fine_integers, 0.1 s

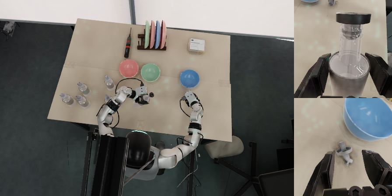R 420 -247 55, 72 28 -64, 54 -80 26, 42. L 338 11 127, 5 -77 -64, -96 -21 19, 53. Camera -32 -43 1367, 29 4 -96, 15 -99 0
42042,-24679,5482,-26571,-9829,-13315,4181,33811,1075,12679,19134,-14031,7119,5287

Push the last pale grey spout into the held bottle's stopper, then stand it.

42100,-24574,5269,-26569,-9526,-13431,4218,33792,1069,12709,19137,-14005,7099,4240
